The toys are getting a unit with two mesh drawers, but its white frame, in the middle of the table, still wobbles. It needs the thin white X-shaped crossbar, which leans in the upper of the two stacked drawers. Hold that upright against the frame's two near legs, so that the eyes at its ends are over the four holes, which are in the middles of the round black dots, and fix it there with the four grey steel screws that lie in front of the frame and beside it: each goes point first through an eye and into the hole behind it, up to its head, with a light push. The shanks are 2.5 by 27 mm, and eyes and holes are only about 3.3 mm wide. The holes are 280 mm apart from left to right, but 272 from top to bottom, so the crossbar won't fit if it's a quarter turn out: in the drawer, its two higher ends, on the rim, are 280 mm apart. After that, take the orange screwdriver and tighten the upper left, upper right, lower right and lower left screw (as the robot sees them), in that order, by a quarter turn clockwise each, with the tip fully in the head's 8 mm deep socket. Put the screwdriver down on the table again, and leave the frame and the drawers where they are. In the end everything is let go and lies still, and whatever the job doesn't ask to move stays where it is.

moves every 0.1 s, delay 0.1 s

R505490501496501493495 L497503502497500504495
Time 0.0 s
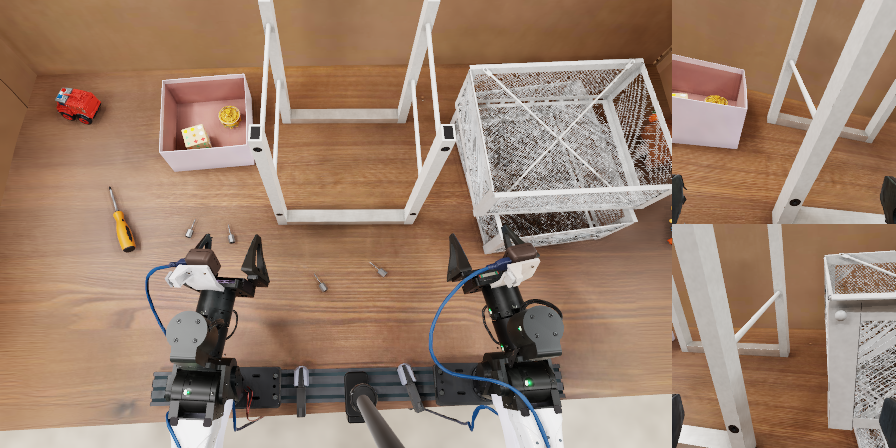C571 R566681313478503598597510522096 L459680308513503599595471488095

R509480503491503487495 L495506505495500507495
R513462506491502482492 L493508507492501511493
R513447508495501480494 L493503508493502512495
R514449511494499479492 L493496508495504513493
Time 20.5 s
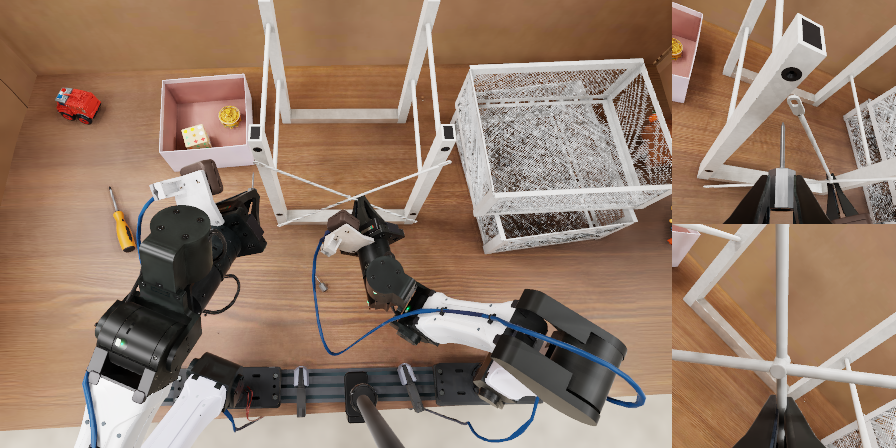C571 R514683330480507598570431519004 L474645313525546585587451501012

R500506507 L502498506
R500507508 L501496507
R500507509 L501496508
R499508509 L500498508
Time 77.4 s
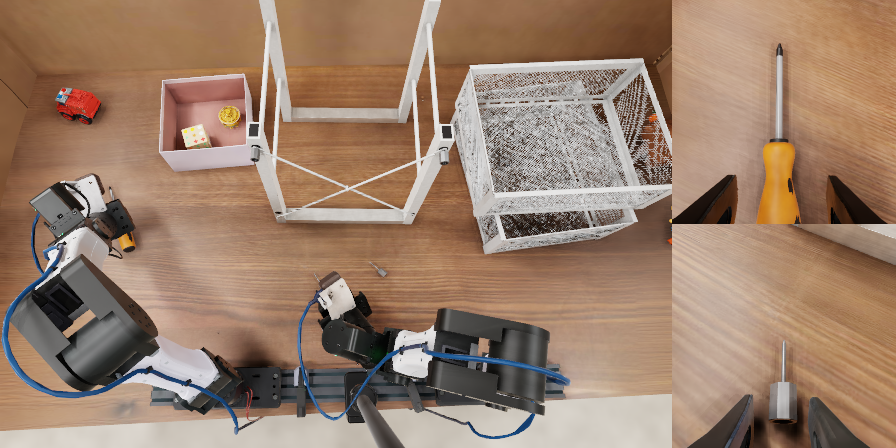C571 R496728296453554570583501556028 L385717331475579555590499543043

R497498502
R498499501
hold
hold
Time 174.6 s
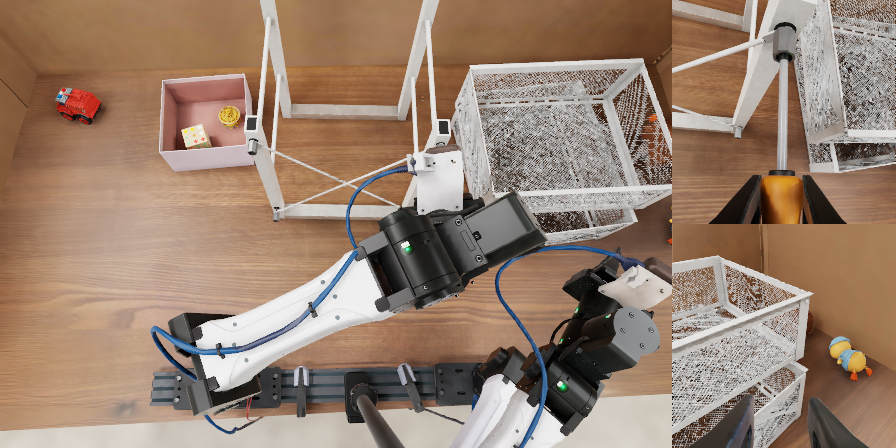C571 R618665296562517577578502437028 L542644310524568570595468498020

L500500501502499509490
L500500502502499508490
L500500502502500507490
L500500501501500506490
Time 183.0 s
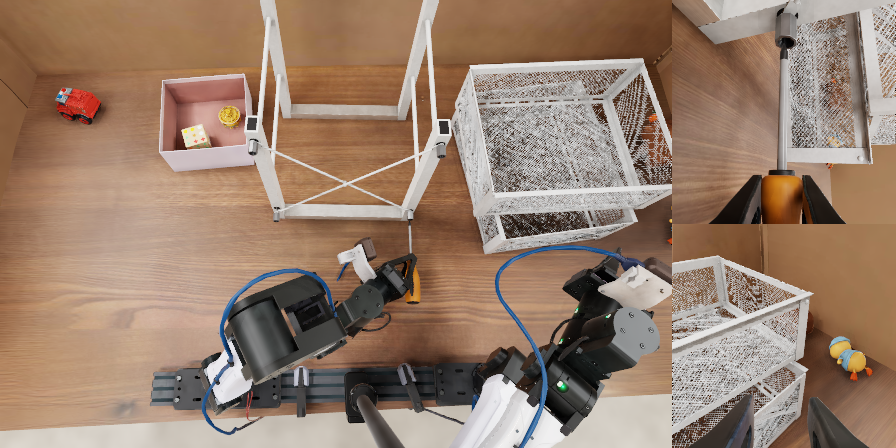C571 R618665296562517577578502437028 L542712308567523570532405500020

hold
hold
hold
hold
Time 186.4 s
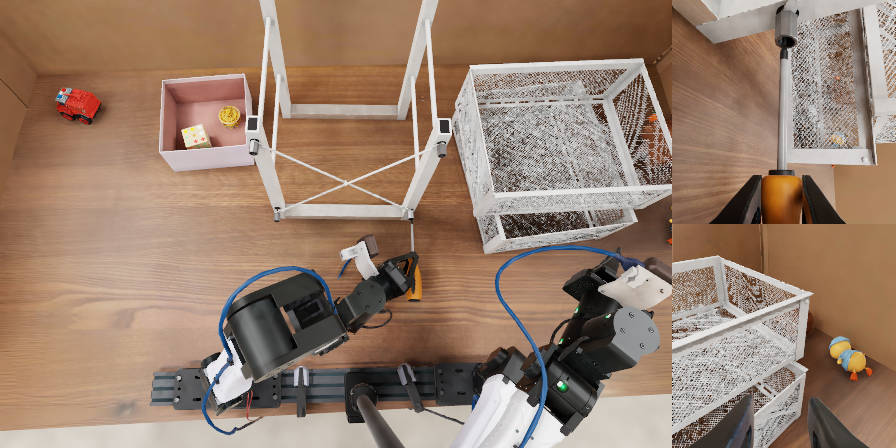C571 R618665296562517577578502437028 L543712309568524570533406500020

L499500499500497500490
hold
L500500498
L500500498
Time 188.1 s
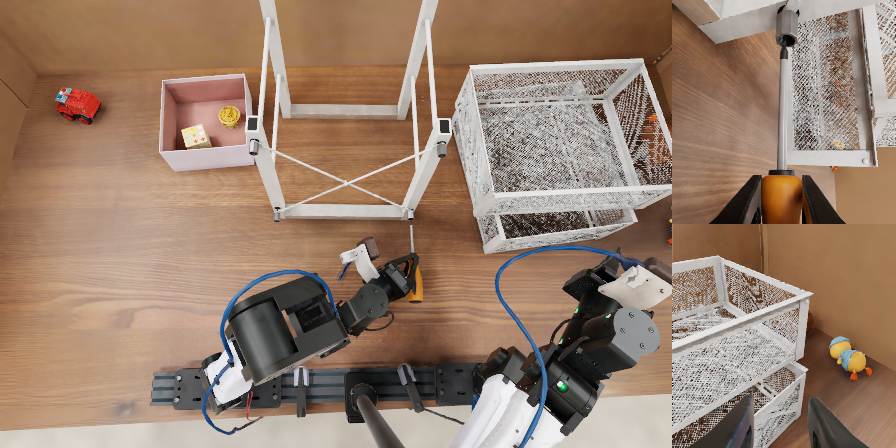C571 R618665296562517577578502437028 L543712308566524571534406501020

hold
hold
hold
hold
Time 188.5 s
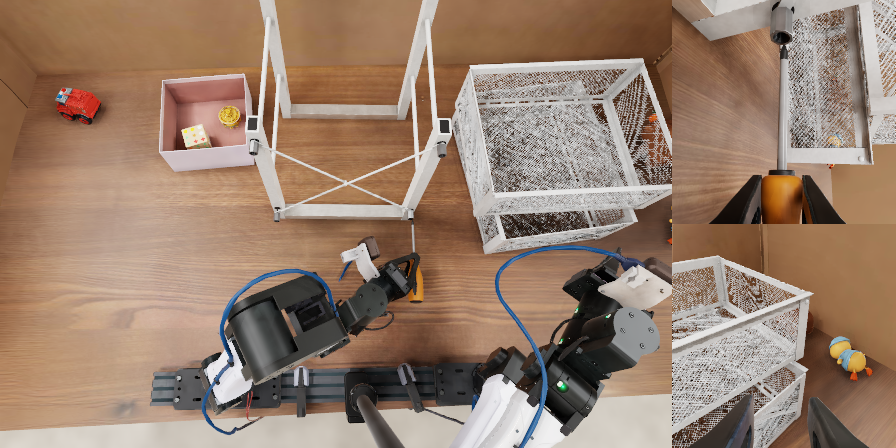C571 R618665296562517577578502437028 L544712308567523570532405500020

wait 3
L500501500500499501490
L500501501
hold
hold
L501501501
L501501502
L500501502
L500501502
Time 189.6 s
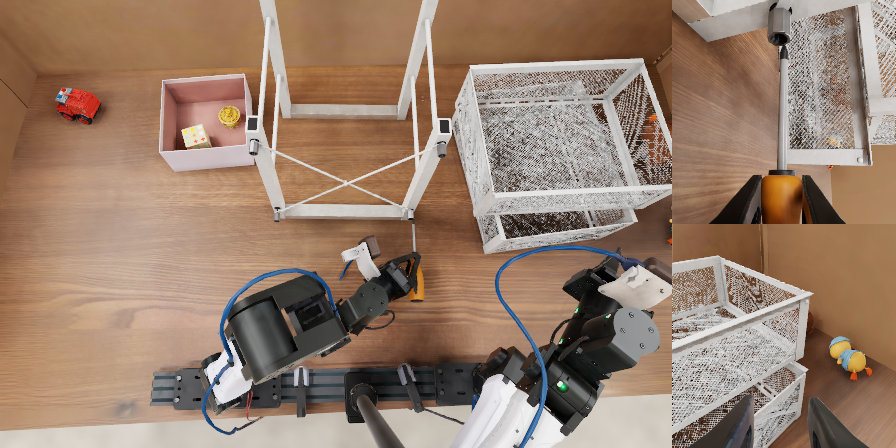C571 R618665296562517577578502437028 L544711308567523570532405500020

L499501502
L499501503
L499501503
L500501504
L501501505
L501501506
L500501507
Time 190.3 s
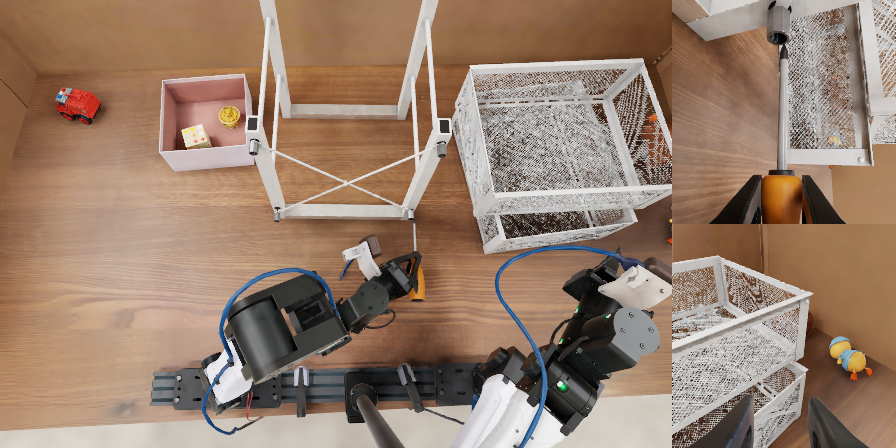C571 R618665296562517577578502437028 L544712308568523570533405500020

L499502508
L498502508
L499505505
L499505504
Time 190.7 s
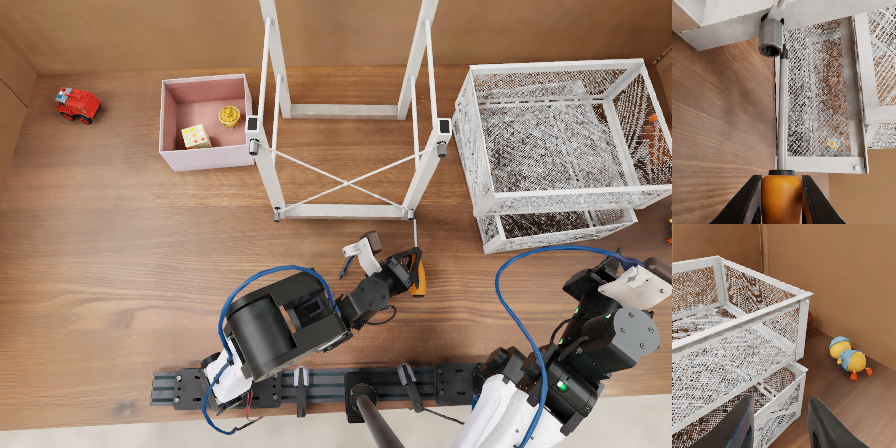C571 R618665296562517577578502437028 L545711310567522570532405500020

L499505504
L499506504
L499506502
L499507501
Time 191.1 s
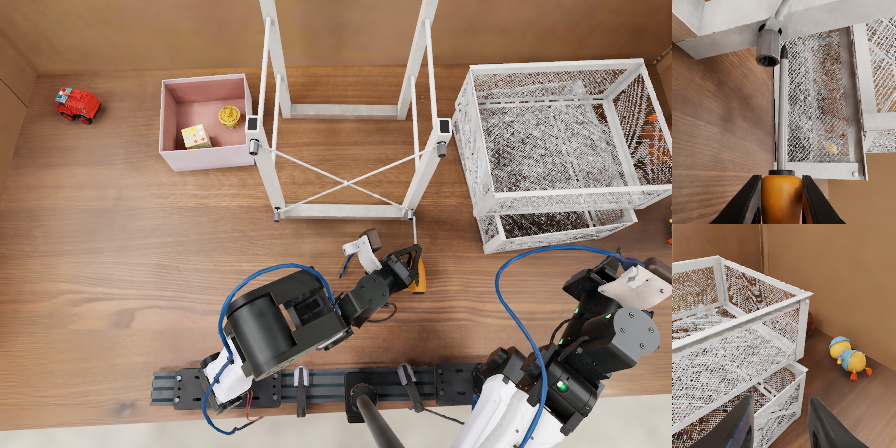C571 R618665296562517577578502437028 L544710312567522571531405499020

L499507500
L499507500
L499507500
L499506500
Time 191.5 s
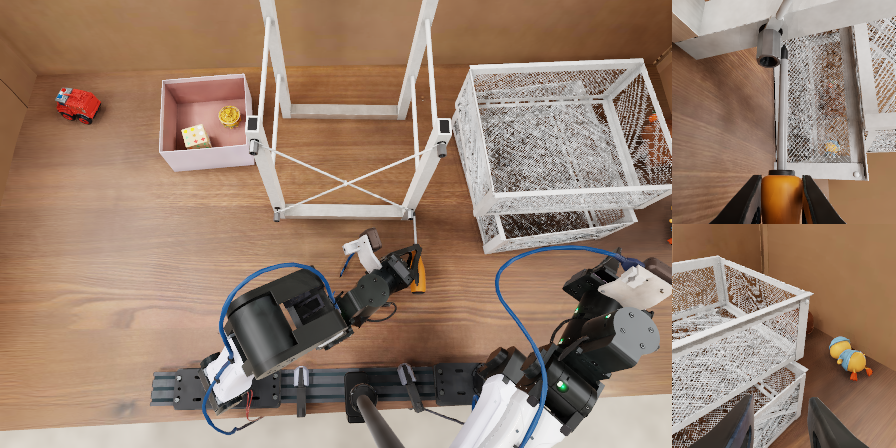C571 R618665296562517577578502437028 L545711312567522571532405499020

L499504500
L498502501
L498501501
L498500501
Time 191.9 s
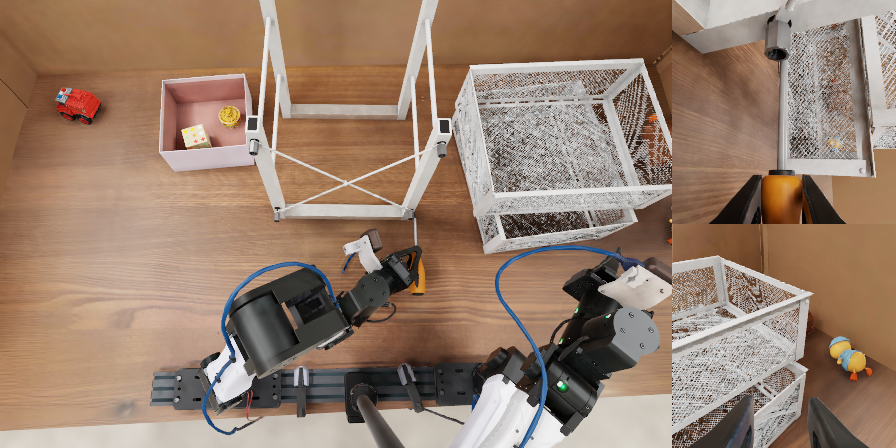C571 R618665296562517577578502437028 L545712312568523570533405500020

L498500501
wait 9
L501500498
L502500494500498500490
L503500492500497500490
L502500491501496500490
L502500490500495500490
L502501490500496500490
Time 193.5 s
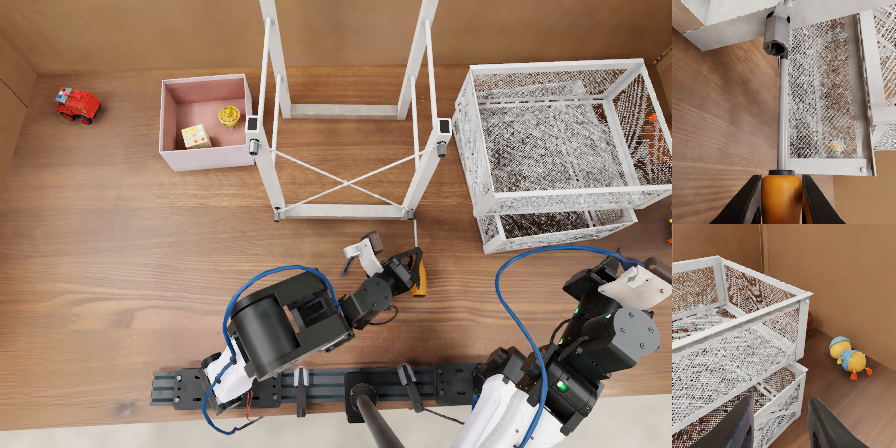C571 R618665296562517577578502437028 L545712310566523571533406500020

L503500492500498499490
L504498494500501498490
L504499495
L504499495
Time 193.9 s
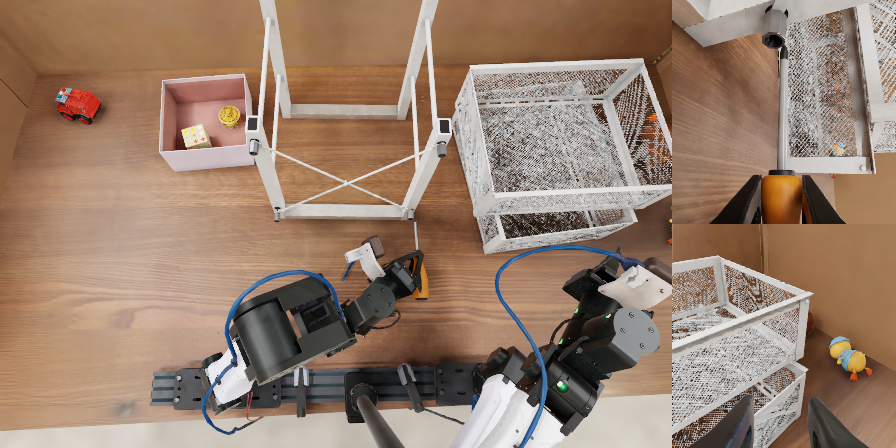C571 R618665296562517577578502437028 L545711309564522573533406499020

L504499494
L504499494
L504499494
L504499494
L504500495
L504501495
L503500496
L503500497
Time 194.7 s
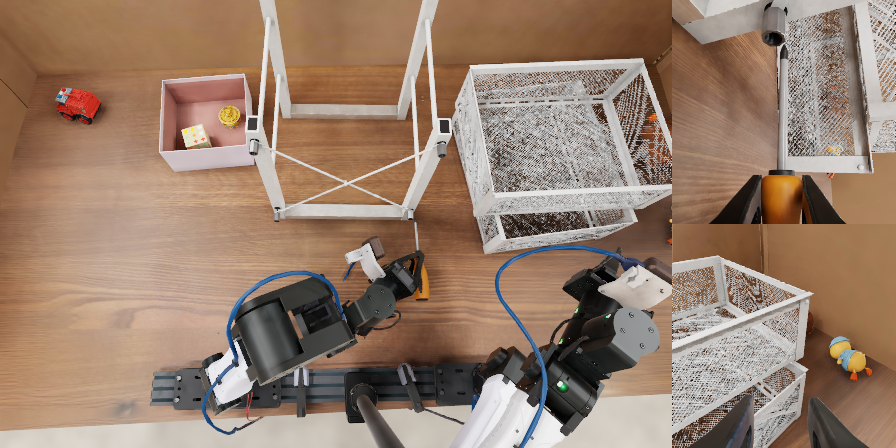C571 R618665296562517577578502437028 L546711309565522573533405500020

L502499497
L502500498
hold
hold
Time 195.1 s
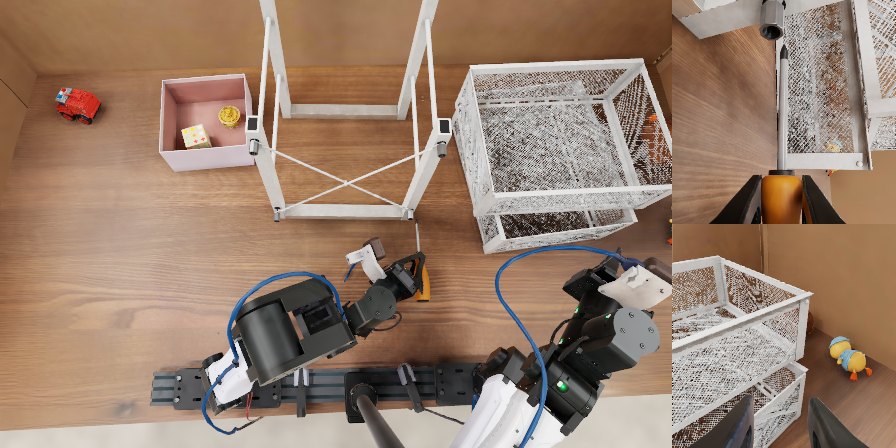C571 R618665296562517577578502437028 L546711308565522573532405500020

hold
L499501500499502500490
L497502500
L494503501498503500490
L491504502498503501490
L492502504
L495499505
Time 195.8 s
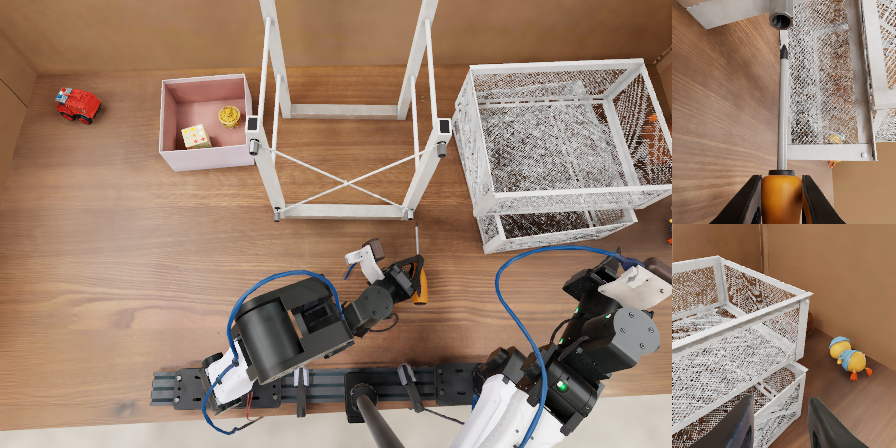C571 R618665296562517577578502437028 L546713307567523570533405500020

L497497505
L497497505
L497497506
L497497506
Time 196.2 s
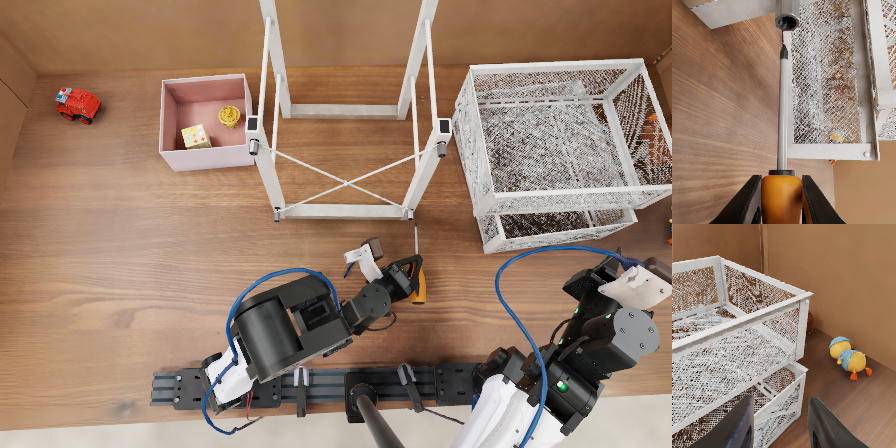C571 R618665296562517577578502437028 L545713307568524569533406501020

L497497505
L497497505
L497496505
L497497504
L499497503
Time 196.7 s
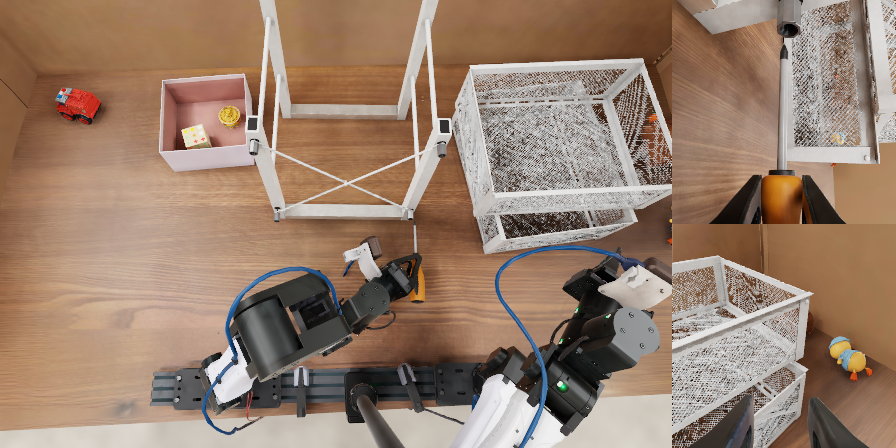C571 R618665296562517577578502437028 L545713308568524569533406501020

L499497501
L500497500
L500497500
L500497500
L500497500
L500498500
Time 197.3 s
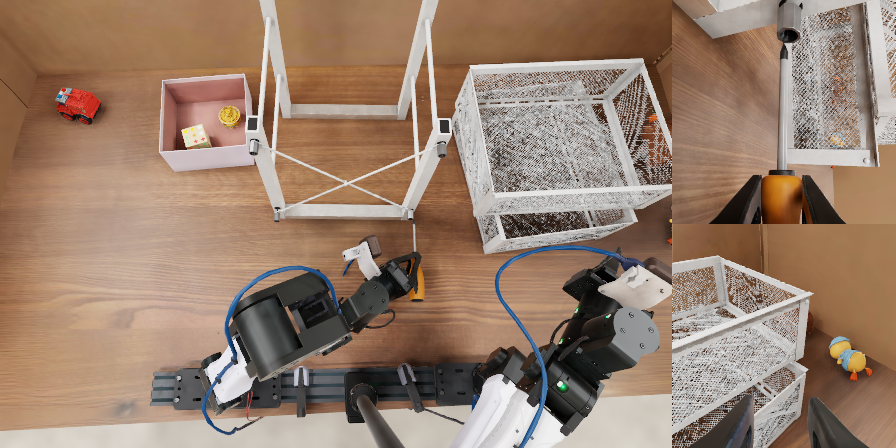C571 R618665296562517577578502437028 L544713309568524569533405501020

hold
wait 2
L499499500500498500490
L499499500501497500490
hold
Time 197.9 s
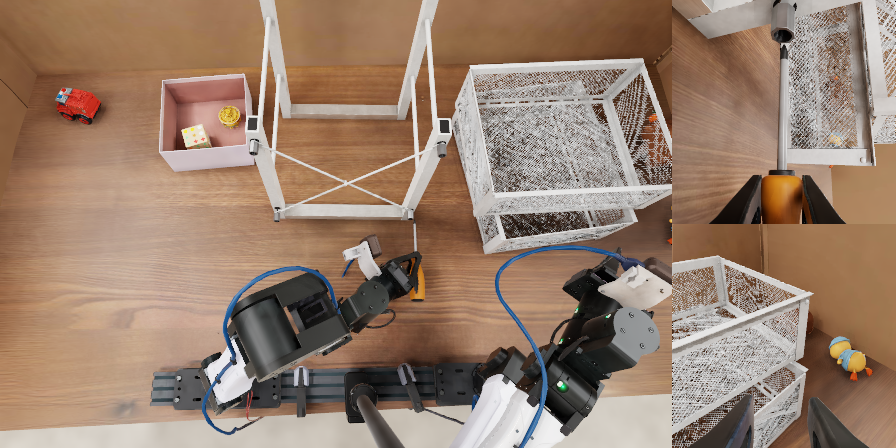C571 R618665296562517577578502437028 L545712309568523569532405500020

L498500501500497500490
L498500501500497500490
L498500501500497500490
L498500501
L498500502
L498500502
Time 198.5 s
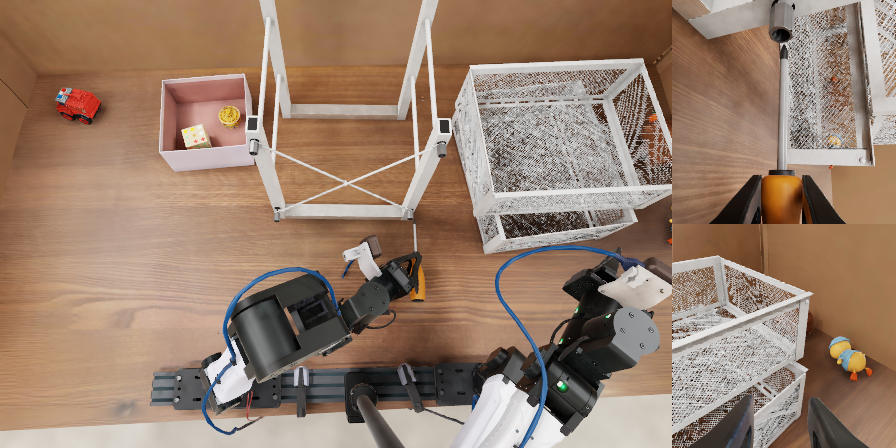C571 R618665296562517577578502437028 L545712308568523570532405500020

L498500502
L498500502
L499500502
hold
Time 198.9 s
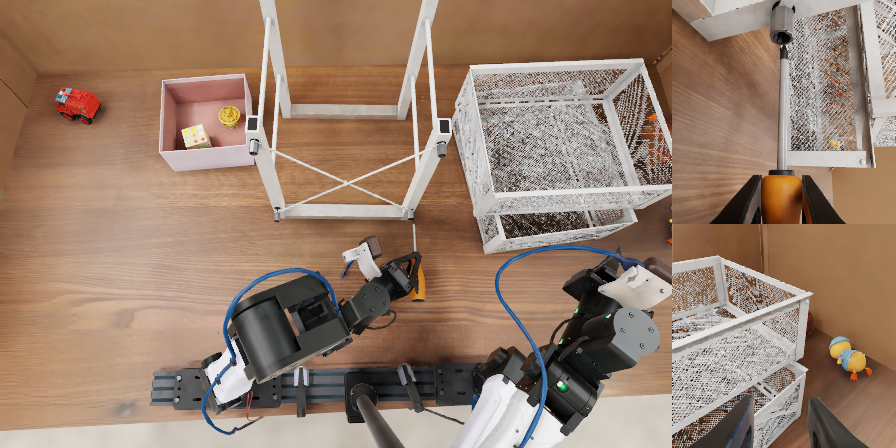C571 R618665296562517577578502437028 L544712308567523571533405500020

hold
L500499501
hold
L500499501
L500499502
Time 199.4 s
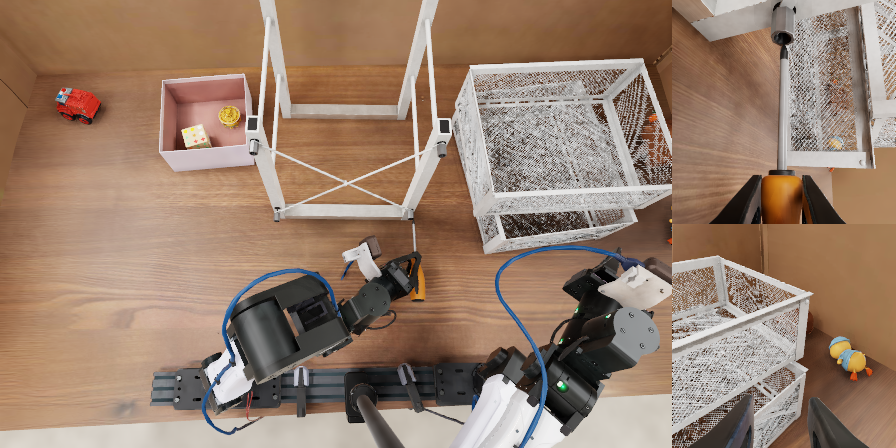C571 R618665296562517577578502437028 L544712308567523571532405501020

L500499502
L500499503
L500499503
L500499504
L500499504
L500499505
L500499505
L500499506
L501499507
L501500508
L502500509
L502500510
L502500511
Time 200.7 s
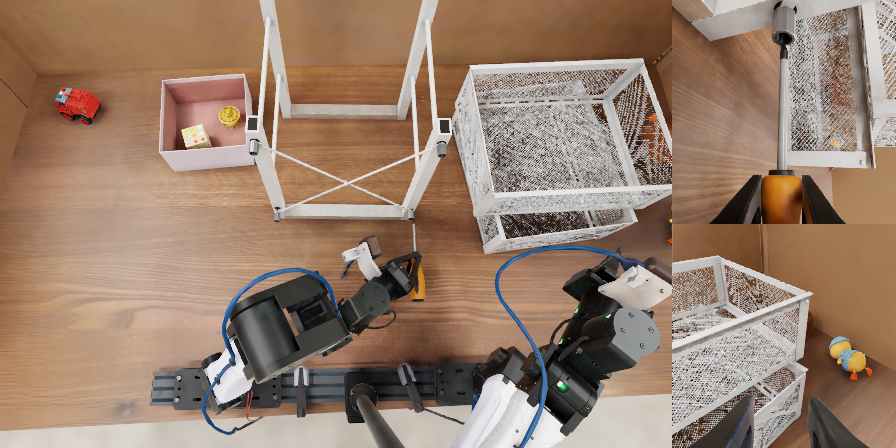C571 R618665296562517577578502437028 L544712309567524570532405501020

L502499512
L502499512
L502499511
L502499510
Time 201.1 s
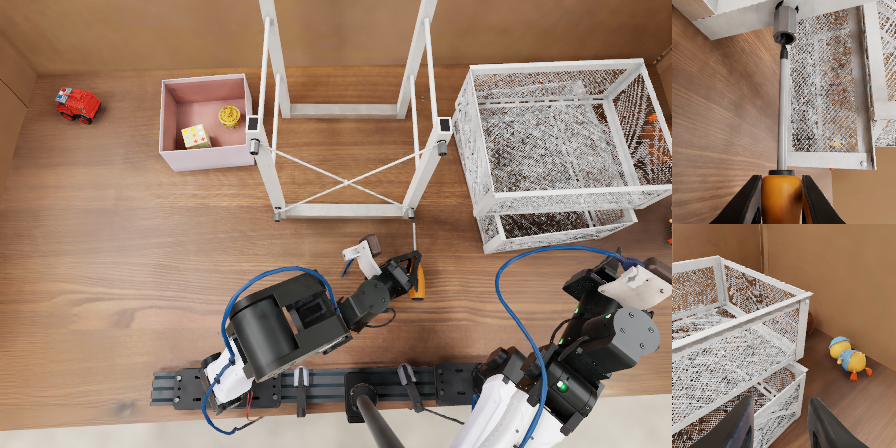C571 R618665296562517577578502437028 L544712309567524570532405501020

L502499510
L502499510
L501500508
L501501505
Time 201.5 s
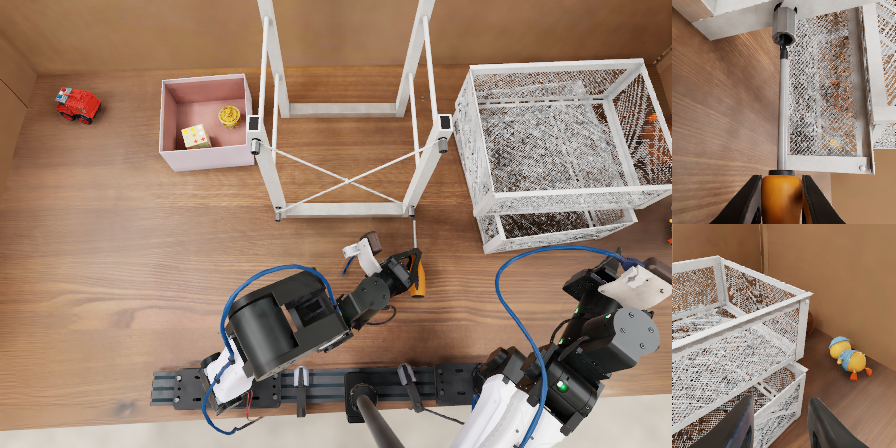C571 R618665296562517577578502437028 L545712311567524570532405501020

L501502503
L500502501
L500502500
L499502499
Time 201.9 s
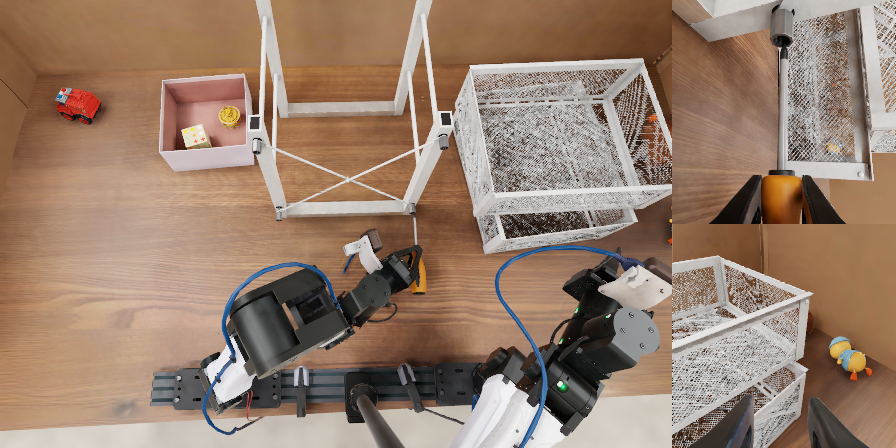C571 R618665296562517577578502437028 L545712312567523571532405501020

hold
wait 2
L501500497
L502500495500498500490
L502500492500497500490
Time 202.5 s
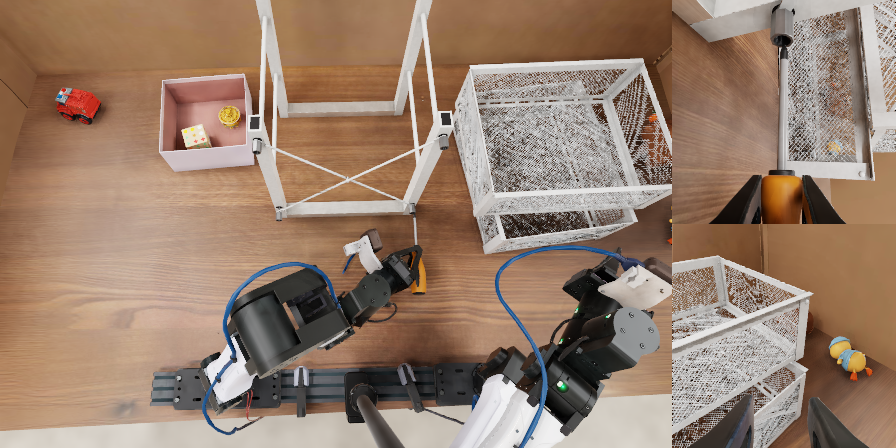C571 R618665296562517577578502437028 L545712312567523571532405501020

L503500490501496500490
L504500488500497500490
L505500486500498500490
L507498487499501499490
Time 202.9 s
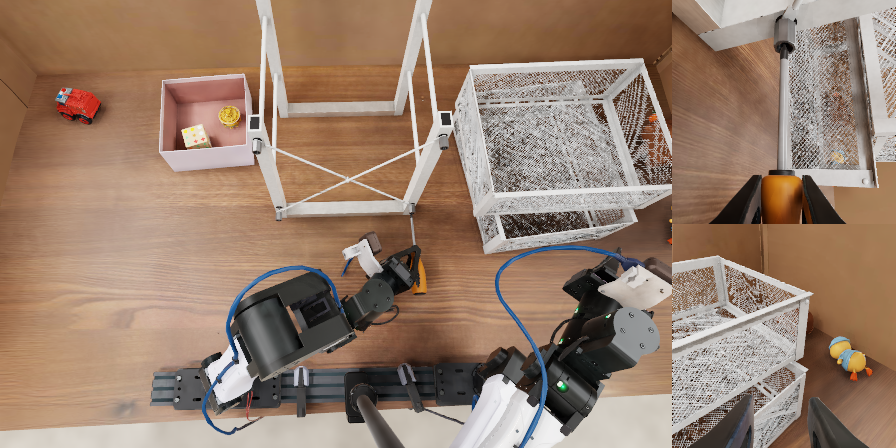C571 R618665296562517577578502437028 L544712312563523574533406501020

L509498487499504498490
L510498487499505498490
L510498487498505498490
L510498487498505498490
L510498487498505498490
L510498487498505498490
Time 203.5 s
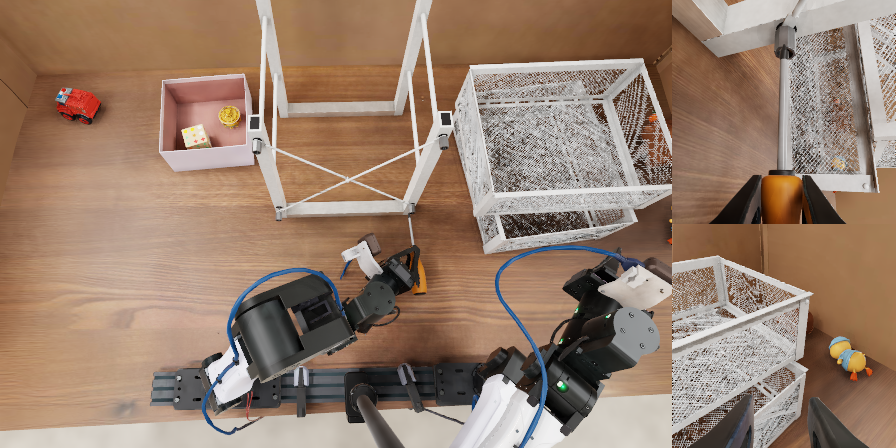C571 R618665296562517577578502437028 L544712312560522577534406501020

L509498489499505498490
L506498493499504498490
L504498495499503499490
L503498496
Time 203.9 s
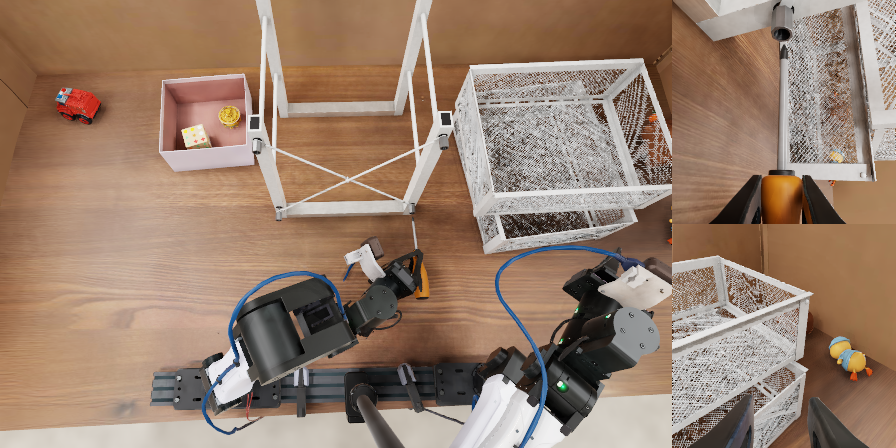C571 R618665296562517577578502437028 L545712310562522575533406501020

L503498497
L501498498
L501498499
L500498500
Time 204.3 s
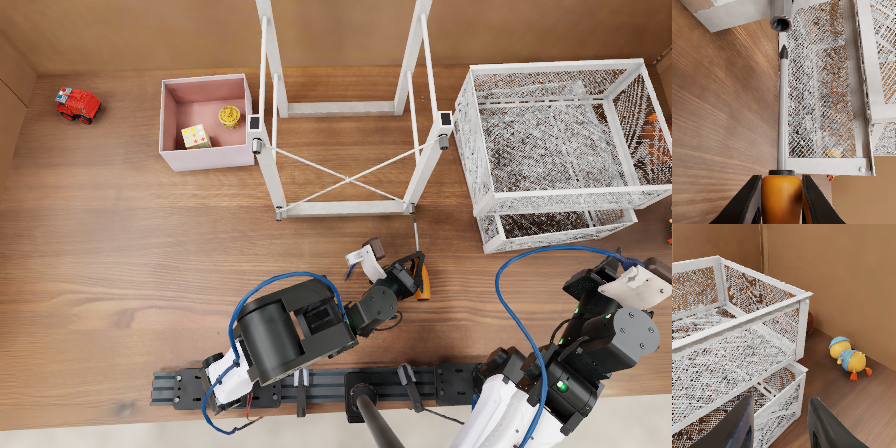C571 R618665296562517577578502437028 L546712309563522574532405501020

L500498500
L500497501
L500498501
hold
hold
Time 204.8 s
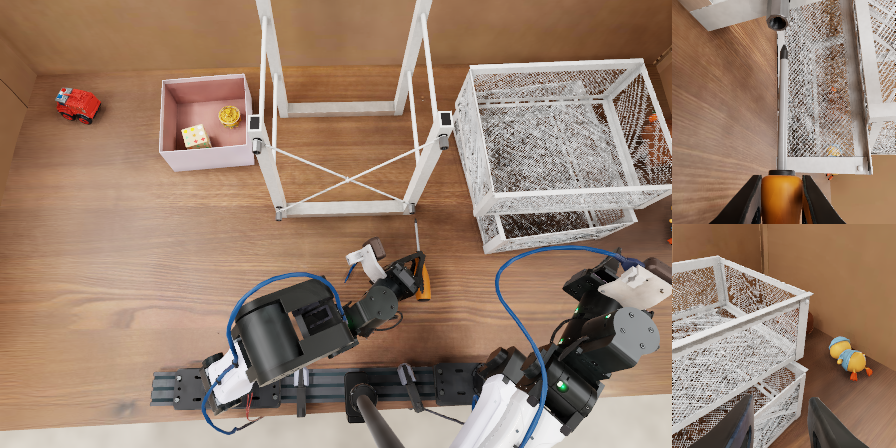C571 R618665296562517577578502437028 L546711309564522574532405501020

hold
L500501501
L500501503
L501503504499501500490
L502504506
L501504507
L499505509
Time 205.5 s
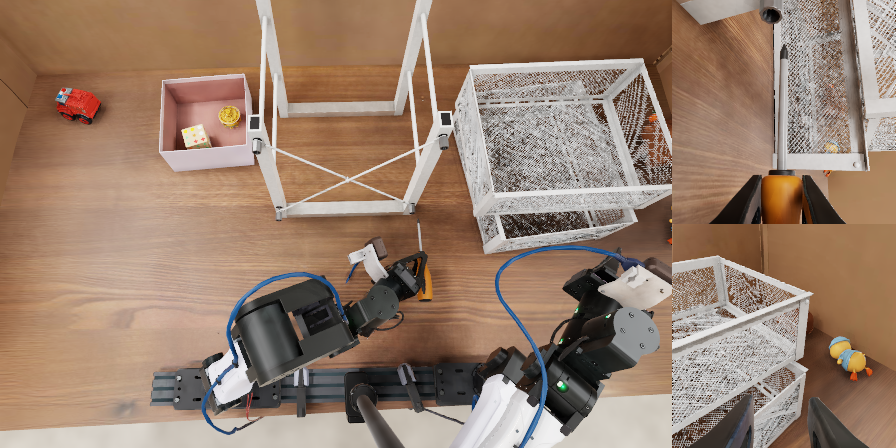C571 R618665296562517577578502437028 L547711308565522573531405500020

L497507512
L497507512
L497508510
L497509506
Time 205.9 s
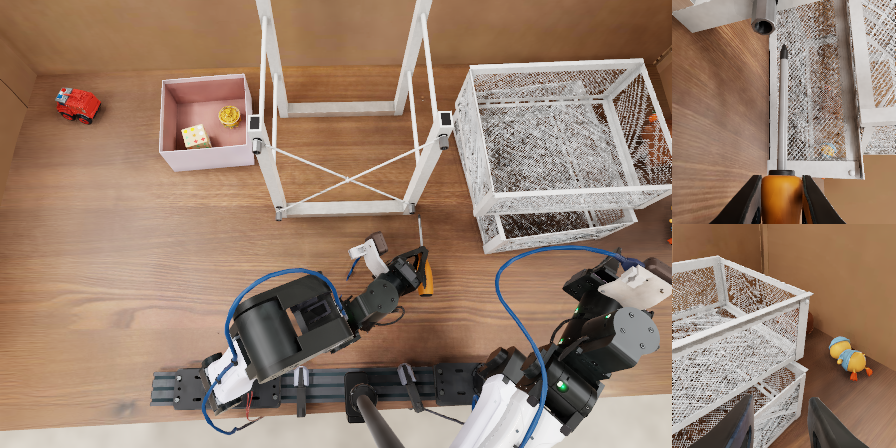C571 R618665296562517577578502437028 L547710311566521573530405501020

L497510504
L497510504
L497510504
L497510504
L497510504
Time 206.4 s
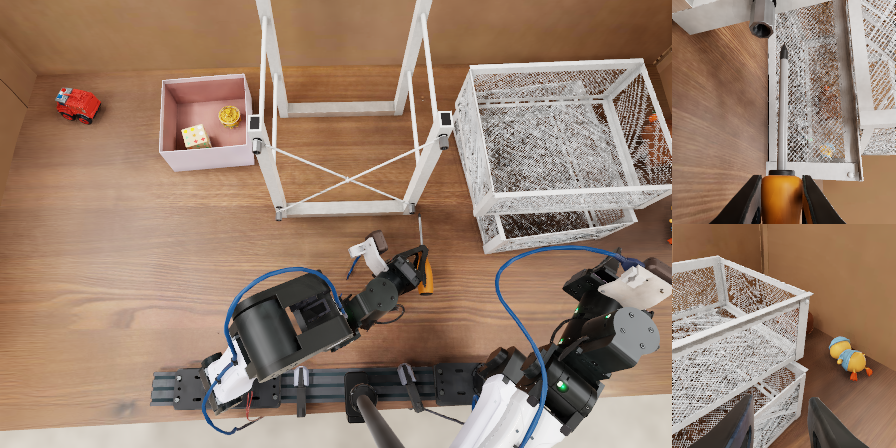C571 R618665296562517577578502437028 L547710311566521572530404501020

L498508502
L499504501
hold
hold
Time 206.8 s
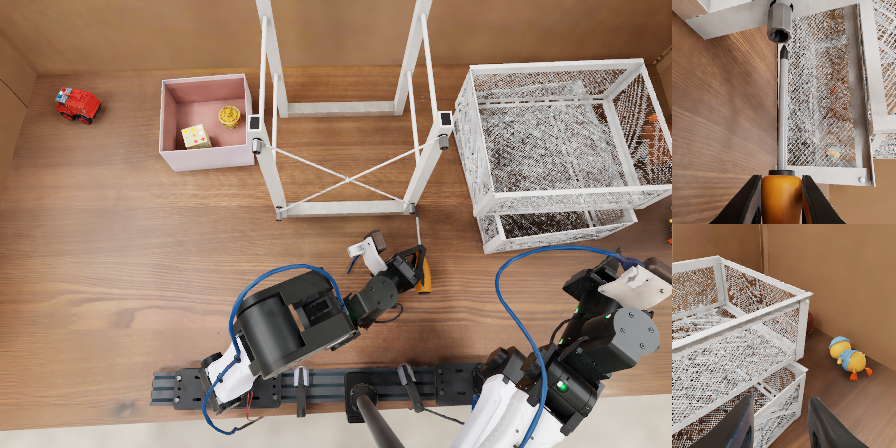C571 R618665296562517577578502437028 L547712312565523573531405502020

hold
L499503501
L499504501
L499506502500501500490
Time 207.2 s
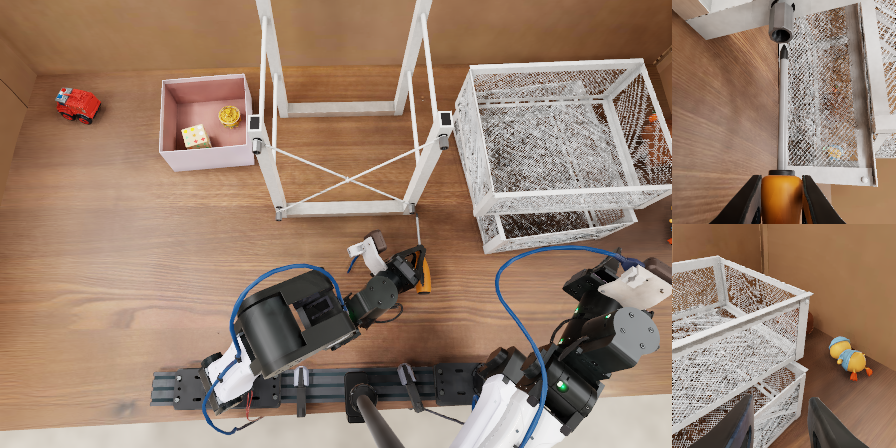C571 R618665296562517577578502437028 L547713312565523573532405502020

L500504502
L501500502
L502498502
L502496503
